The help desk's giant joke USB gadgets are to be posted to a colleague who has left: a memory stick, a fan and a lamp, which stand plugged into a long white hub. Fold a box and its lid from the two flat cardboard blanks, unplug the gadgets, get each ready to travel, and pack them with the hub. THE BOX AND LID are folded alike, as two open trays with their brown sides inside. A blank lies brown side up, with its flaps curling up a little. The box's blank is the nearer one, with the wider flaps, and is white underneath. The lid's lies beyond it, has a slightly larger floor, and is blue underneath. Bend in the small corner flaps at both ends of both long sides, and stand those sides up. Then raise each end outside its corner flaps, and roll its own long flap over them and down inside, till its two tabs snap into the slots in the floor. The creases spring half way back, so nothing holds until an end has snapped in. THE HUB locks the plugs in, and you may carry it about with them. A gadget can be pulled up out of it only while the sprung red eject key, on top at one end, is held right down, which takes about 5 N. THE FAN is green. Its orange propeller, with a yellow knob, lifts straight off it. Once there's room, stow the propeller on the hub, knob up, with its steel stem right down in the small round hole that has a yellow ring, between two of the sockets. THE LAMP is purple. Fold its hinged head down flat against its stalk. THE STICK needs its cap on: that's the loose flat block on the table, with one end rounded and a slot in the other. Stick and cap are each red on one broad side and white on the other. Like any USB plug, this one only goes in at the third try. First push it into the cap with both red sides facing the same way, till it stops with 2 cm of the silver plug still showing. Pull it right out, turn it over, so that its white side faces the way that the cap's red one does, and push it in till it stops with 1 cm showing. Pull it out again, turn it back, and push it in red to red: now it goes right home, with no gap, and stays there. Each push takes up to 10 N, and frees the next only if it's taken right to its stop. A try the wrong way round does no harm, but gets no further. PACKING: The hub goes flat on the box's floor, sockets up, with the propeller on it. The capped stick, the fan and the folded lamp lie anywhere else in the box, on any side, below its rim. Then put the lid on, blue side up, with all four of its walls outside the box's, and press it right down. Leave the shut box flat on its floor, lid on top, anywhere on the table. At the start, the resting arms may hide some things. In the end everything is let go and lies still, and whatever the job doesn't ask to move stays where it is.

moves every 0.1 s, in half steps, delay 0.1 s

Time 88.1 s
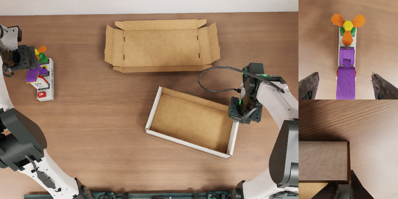C570 R576713309500600490595497469009 L395679350497593535599498515069

R504496504
R504496504503498497528
R504496504503498497528
R501496504501498499519
R494496506
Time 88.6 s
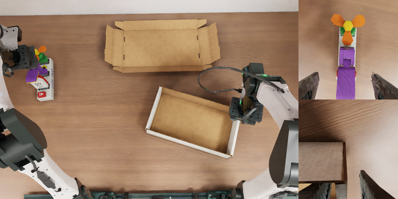C570 R578713309504599490595494470035 L395679350497593535599498515069

R490496507503498506500
R489496506504498507500
R487456507503498508500
R487416507503500508500
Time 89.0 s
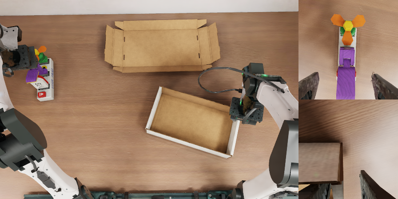C570 R579713308505599489595492470035 L395679350497593535599498515069

R496400530510506507500
R505404555520512505500
R522440569517530505516
R534466577514546505516
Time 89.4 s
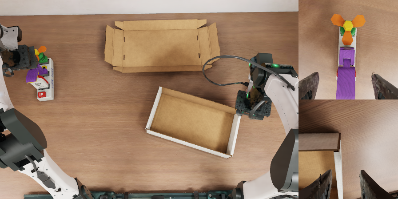C570 R580700311505599490594492468039 L395679350497593535599498515069

R543494588513558507521
R544512587509562508514
R544516590510564510518
R544514593510566510512
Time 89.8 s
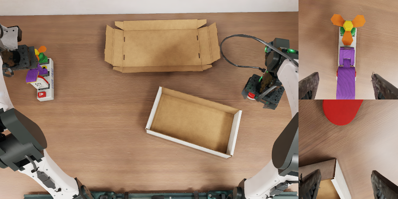C570 R591698323505600494582492443067 L395679350497593535599498515069

R543512594513568510519
R541514595513568510514
R518508565510550510507
R499504538507530513500
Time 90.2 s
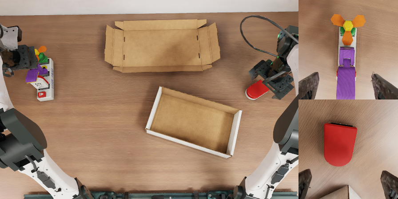C570 R602702338505600497558495418088 L395679350497593535599498515069

R485498521506516511500
R483496520506508511500
R485500516506506511500
R485500516506504511500
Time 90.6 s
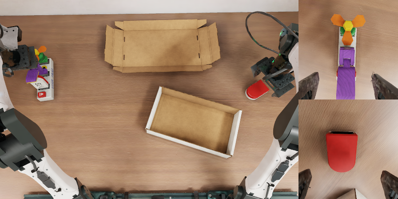C570 R602701338505600498554496416088 L395679350497593535599498515069

R483500514504504510500
R485500513503504511500
R485500513503504511500
R485500516504504510500
R485500516504504510500
R485500516506504511500
R485500516506502511500
R485500516504502510500
R483502514503502511500
R485500516504502510500
R486500517504502510500
R485500516504502510500
R485500516504502510500
R485502516504502510500
R485502516504502510500
R485500516504502510500
R485500516504502510500
R485500516504502510500
R485502516504502510500
R485502516504502510500
R485502516504502510500
R485502516504502510500
R485502513504502510500
R487500513503502508500
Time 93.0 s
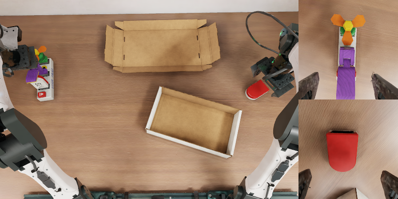C570 R602701338503600498553496415088 L395679350497593535599498515069

R489500512503502508500
R487500513503502508500
R489500512503502508500
R490500513504502507500
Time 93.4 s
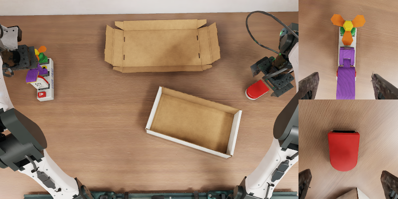C570 R601701339503600498553497415088 L395679350497593535599498515069

R490500513504502507500
R490500510503502506500
R490526510502502507500
R490546510502504507500
R489548506502504507500
R486556495497504509496
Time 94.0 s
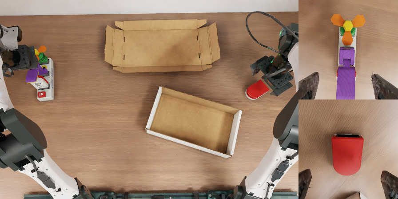C570 R602705340503600500553499415088 L395679350497593535599498515069

R486554497497502509500
R487552499497502509500
R486544497497502509500
R484538496497502509494
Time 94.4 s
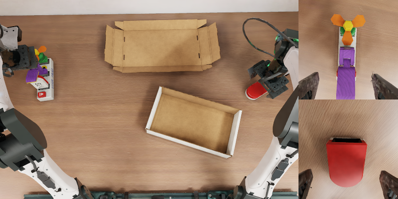C570 R602710340503600500553498415085 L395679350497593535599498515069

R486534497497502509494
R486534497497502509500
R486536497497502509500
R486536497499502507500
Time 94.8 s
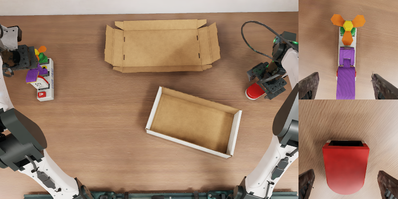C570 R602713340503600500553498415080 L395679350497593535599498515069

R486534497499502507500
R487530496497502509500
R486524497497502509500
R486520497500502508500
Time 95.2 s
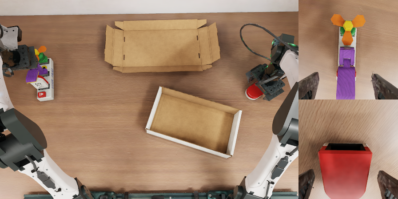C570 R602716340503600499552498415080 L395679350497593535599498515069

R487516499500502508500
R486516497500502508500
R487512499500502508500
R487512499499502507500
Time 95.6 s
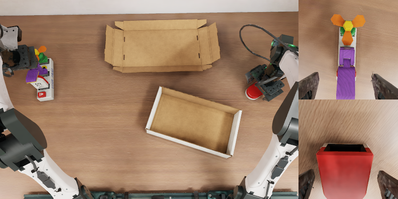C570 R602716340503600499552498415080 L395679350497593536599498515069

R487512499499502507500
R487512499499502507500
R487512499499502507500
R487512499499502507500
R489512500500502506500
R492508500
R493506499
R494504500
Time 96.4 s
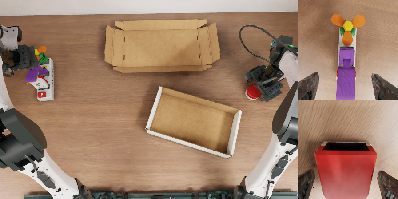C570 R601717340501600499552499414080 L395679350497593536599498515069

R497504500
R496502501
R496502501
R496502501
hold
R496502501
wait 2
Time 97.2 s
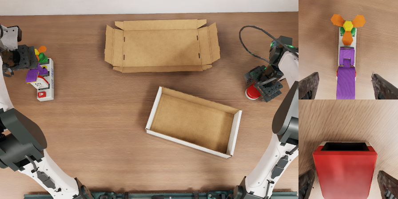C570 R601718339500600499551499414080 L395679350497593536599498515069

hold
hold
R501500501500500500460
R501500501500500500460
R501500501500500500460
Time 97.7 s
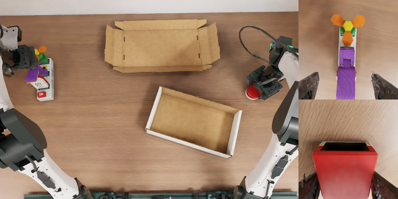C570 R601718339500600499551499414052 L395679350497593536599498515069

R500500500500498500460
R501500501500498500460
R500500500500498500460
hold
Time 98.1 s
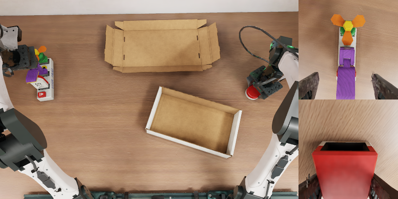C570 R601718339500600499551499414052 L395679350497593536599498515069

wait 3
R484474496
R470448491
R460424489
R466424498
R465414505511502497490
R458410501511504497490
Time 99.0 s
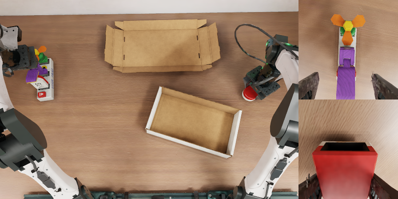C570 R595713336499600495553496415052 L395679350497593536599498515069

R452404498511504497490
R438410498514500497490
R431422494513500498490
R429436487510498498490
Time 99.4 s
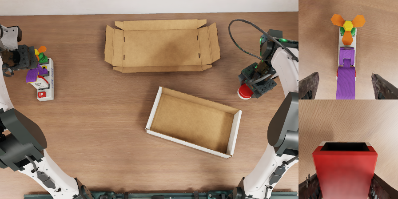C570 R586703335499600497553498416052 L395679350497593536599498515069

R425456477
R422470472504498499490
R419476469
R443476478504500499490
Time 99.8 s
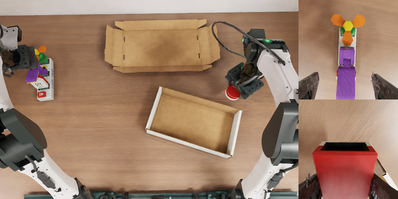C570 R573700331500600497557498418052 L395679350497593536599498515069

R445474483506502500490
R437474481507500498490
R422476474507498498490
R442474483508500500490
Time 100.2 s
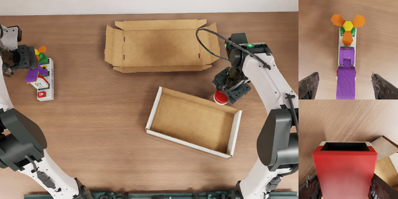C570 R560700327500600495560496420052 L395679350497593536599498515069

R445474485508502500490
R436476483508500500490
R423478479508498500490
R443478484508500500490
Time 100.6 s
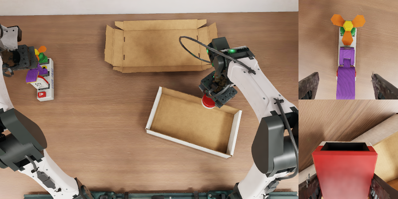C570 R551699324500600495562496422052 L395679350497593536599498515069

R445476485508502500490
R439476483508502500490
R423476479508500500490
R442476485508500500490
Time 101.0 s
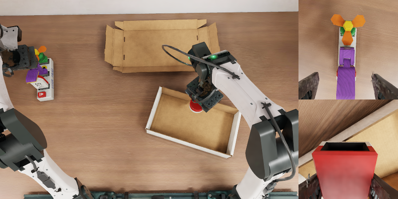C570 R540699320501600496565496424052 L395679350497593536599498515069

R445476488507502501490
R436476488507502501490
R422476486509498503490
R436476494509500503490
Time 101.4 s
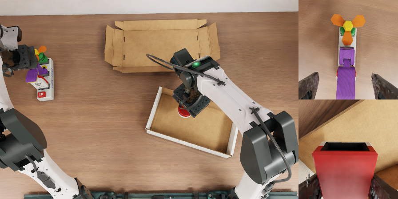C570 R530699316501600496567496426052 L395679350497593536599498515069

R439482494507502501490
R432484493506502500490
R415484487506498500490
R438484493
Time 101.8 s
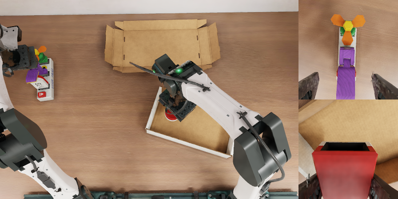C570 R518698313500600498569498428052 L395679350497593536599498515069

R440484493504500501490 L500518511499502499500
R435484490 L499538521
R416484486506498500490 L499556533
R436484488 L502560527
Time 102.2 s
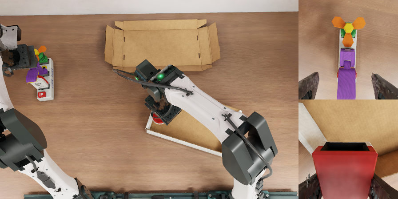C570 R507699310500600498571499430052 L394678351496592538599499515069

R438486490503500500490 L505580518490502496495
R433486488503500500490 L507592515489502495495
R418488487504498501490 L510604513489502495500
R415500479 L513616510486502492495
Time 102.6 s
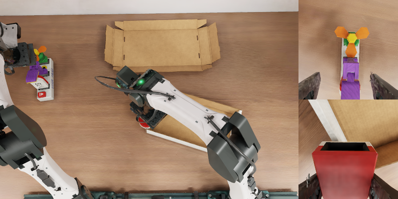C570 R496699307501600498574498432052 L392682355494591541599500515066

R416510480504498501490 L514618508484502493495
R439510488 L514604505486502492500
R450526491 L516584498486502492500
R457534495504504501490 L515566495487500493500
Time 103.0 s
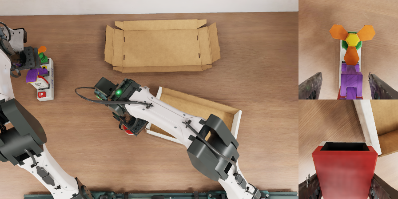C570 R484704302502600497576496435052 L392691357495592540599499514061

R460532498506504503490 L514558497489500495500
R469532498 L515556495489500495500
R476528499 L515556495489502495500
R484528499 L515556495489502495500
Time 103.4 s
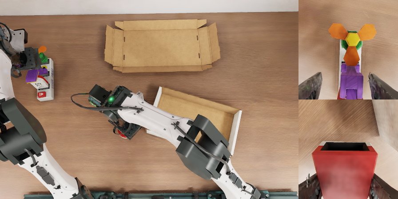C570 R479710301500600499575499434052 L392691357495592540599499514061

R490530496 L515556495489502495500
R494526494 L515556495489500495500
R499522496 L515556495489500495500
R500518497 L513548496490500496500
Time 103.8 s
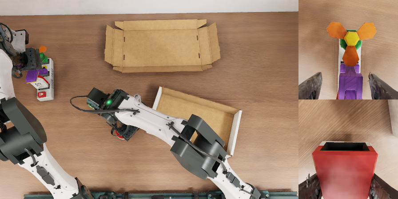C570 R476714301500600499575499434052 L393693357496592539599499514061

R501520499 L508538497491500497500
R501520499 L506536497491500497500
R503522497 L506536497491500497500
R503516497 L507536496493500496500
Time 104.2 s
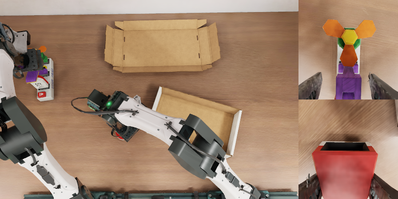C570 R476717301500600499575500434052 L393694357496592538599499513061

R503510497 L506534497493500496500
R501504499 L507534496491500497500
L507534496493500496500
L506534497493500496500
L506534497491500497500
L507534496493500496500
L506534497493500496500
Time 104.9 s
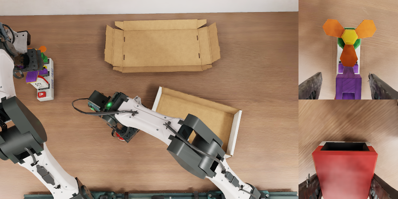C570 R476718301500600499575499434052 L393694357496592538599499513061

L507534496493500496500
L507534496493500496500
L507534496491500497500
L506534497493500496500
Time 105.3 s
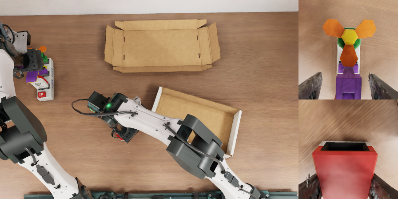C570 R477718301501600500575499433052 L393694357496592538599499513061

L506534497493500496500
L506534497491500497500
L507534496493500496500
L506534497493500496500
L507534496491500497500
L507534496493500496500
L506534497493500496500
L506534497493500496500
L506534497493500496500
L507534496493500496500
L508534497493500496500
L506530497494500497500
L506524497494500497500
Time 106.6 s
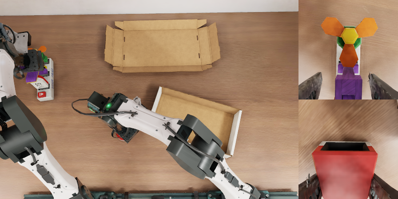C570 R477718301501600500575499433052 L393695357496593538599498513061

L506524497494500497500
L506524497494500497500
L506524497
L506522497
L506522497
L506518497
L506514497
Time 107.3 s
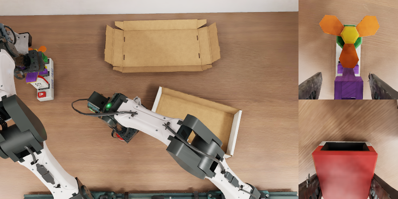C570 R477718301501600500575499433052 L393697357497593537599498513061

L506514497
L506514497
L506514497
L503512497
L501506499
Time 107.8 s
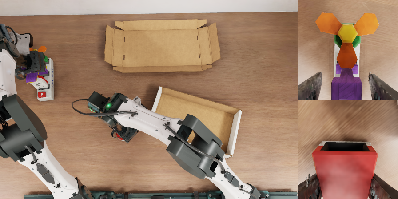C570 R477718301501600500575499433052 L394698357497593536599498513061

hold
hold
hold
L503500494
L505500489
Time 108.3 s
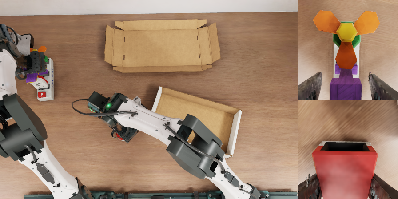C570 R477718301501600500575499433052 L394699356498594535599497513061

L505496489
L501484499
L499474504507500504500
L499474504507500504500
